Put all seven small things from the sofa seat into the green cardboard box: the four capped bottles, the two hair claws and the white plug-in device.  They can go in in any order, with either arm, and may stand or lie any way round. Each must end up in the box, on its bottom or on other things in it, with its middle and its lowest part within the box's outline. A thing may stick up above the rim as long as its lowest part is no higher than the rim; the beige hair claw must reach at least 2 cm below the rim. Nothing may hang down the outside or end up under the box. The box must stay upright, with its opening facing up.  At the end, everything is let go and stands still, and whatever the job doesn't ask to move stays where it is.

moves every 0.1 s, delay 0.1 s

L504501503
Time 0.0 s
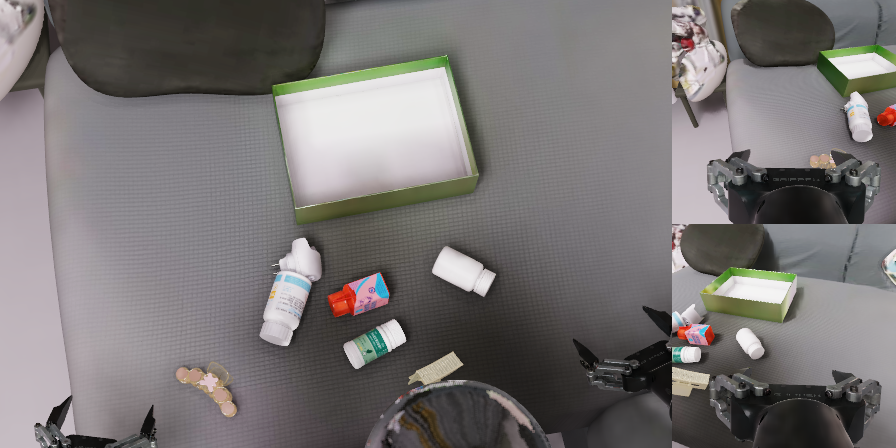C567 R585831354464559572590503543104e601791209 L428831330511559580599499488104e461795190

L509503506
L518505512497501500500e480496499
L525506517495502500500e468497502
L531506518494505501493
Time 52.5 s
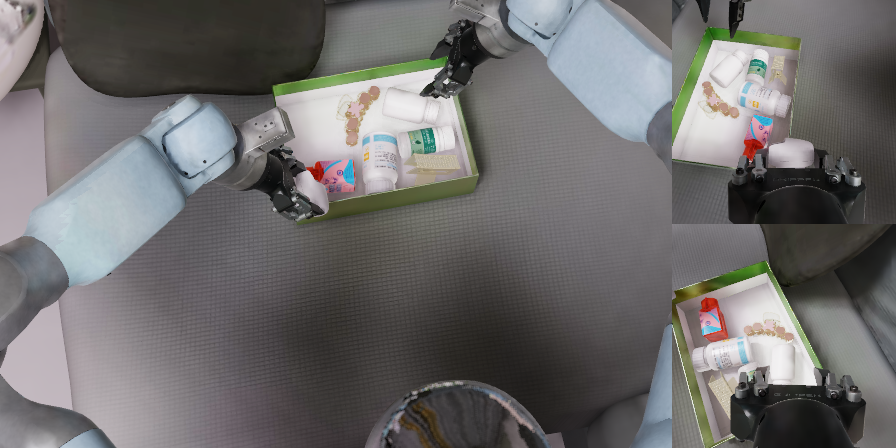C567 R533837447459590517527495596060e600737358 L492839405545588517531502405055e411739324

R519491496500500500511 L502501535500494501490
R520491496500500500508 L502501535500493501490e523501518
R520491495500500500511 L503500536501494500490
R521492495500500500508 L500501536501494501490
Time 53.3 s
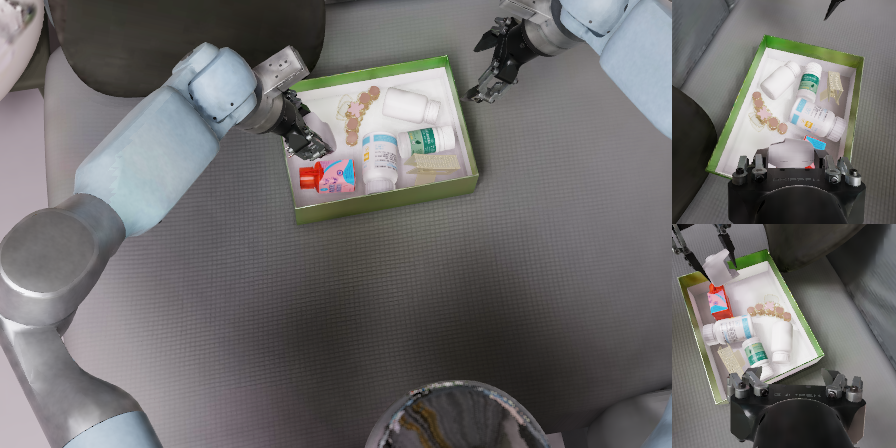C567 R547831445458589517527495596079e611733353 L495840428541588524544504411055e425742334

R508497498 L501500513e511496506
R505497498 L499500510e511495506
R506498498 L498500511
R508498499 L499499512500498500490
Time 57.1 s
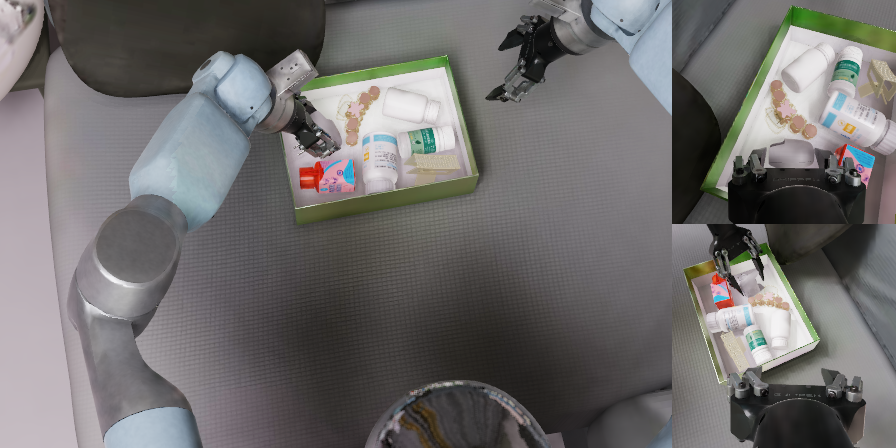C567 R554828443458589516527495596079e616731351 L496860439539588527550504413065e442757340

hold
L500486501
L500473501
L501454502501500500516
L502445500501501500516
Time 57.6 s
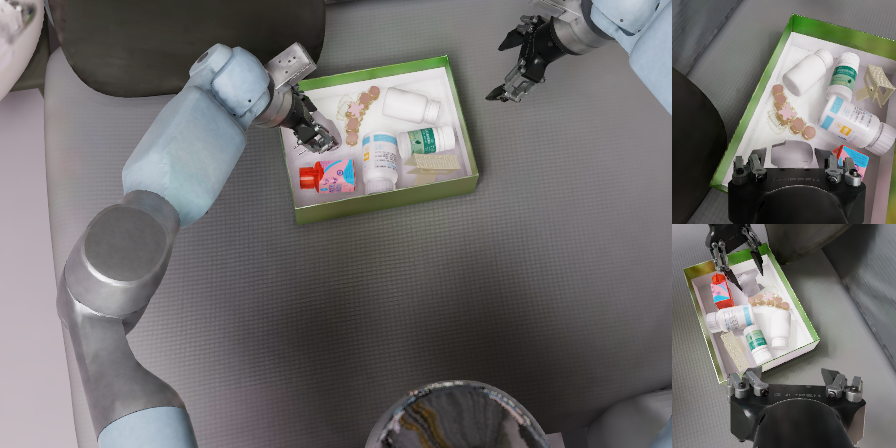C567 R554828443458589516527495596079e616731351 L495851438539588526551504414069e437751339

L498447491501501500511
L493454481
L490462472
L492464470
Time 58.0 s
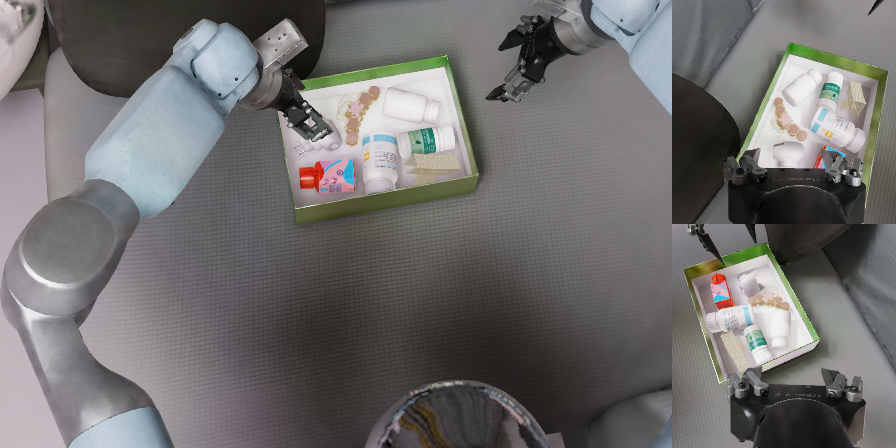C567 R554828443458589516527495596079e616731351 L491833433538588527551505414080e427740335

L498478481
L502491493
L503499498
hold
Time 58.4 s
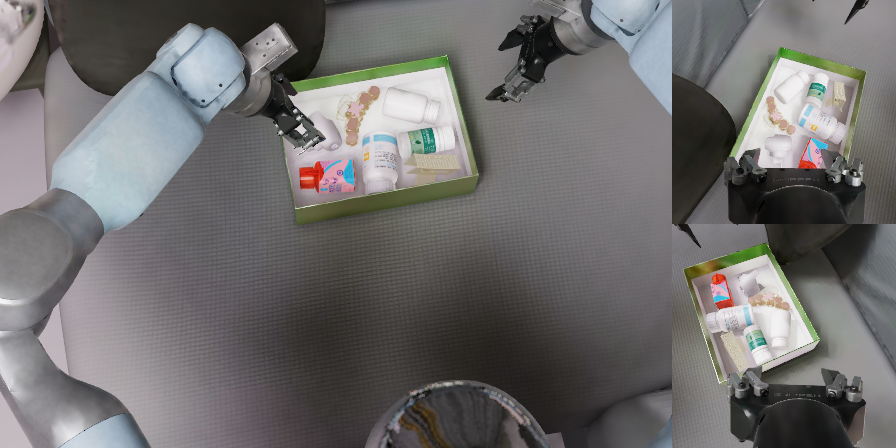C567 R554828443458589516527495596079e616731351 L490828428539588527550504413080e421735331

hold
hold
hold
hold
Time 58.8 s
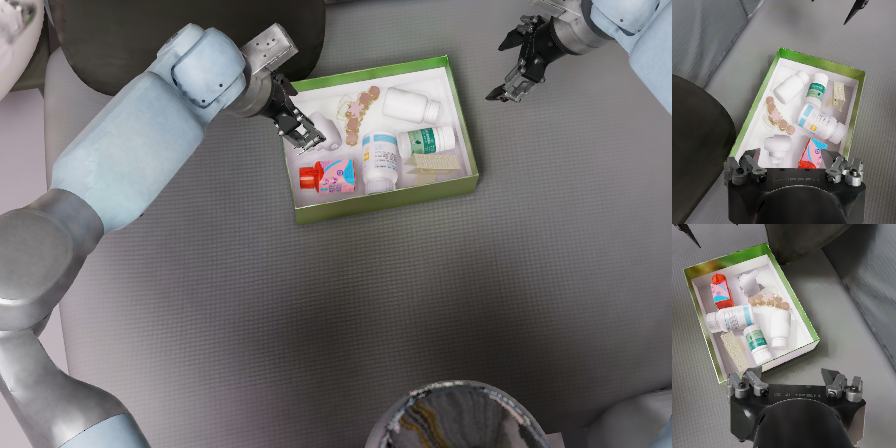C567 R554828443458589516527495596079e616731351 L491827428539588527550504413080e421735331

hold
hold
hold
hold
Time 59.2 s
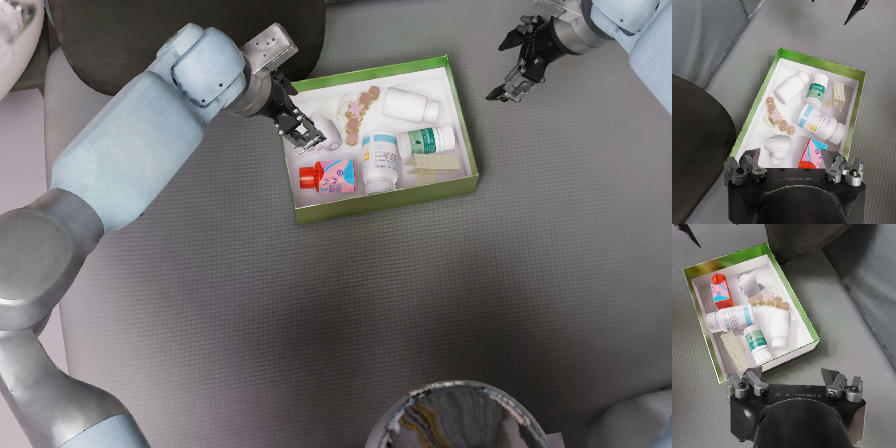C567 R554828443458589516527495596079e616731351 L491827428539588527550504413080e421735331

hold
hold
hold
hold
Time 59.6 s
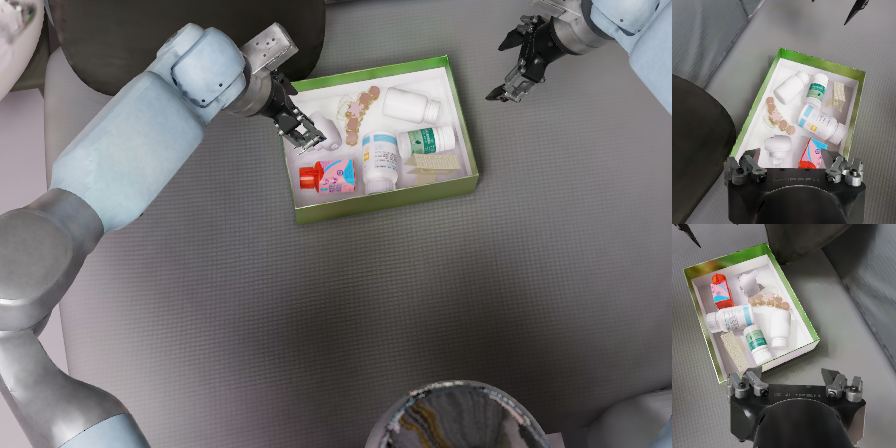C567 R554828443458589516527495596079e616731351 L491827428539588527550504413080e421735331

done
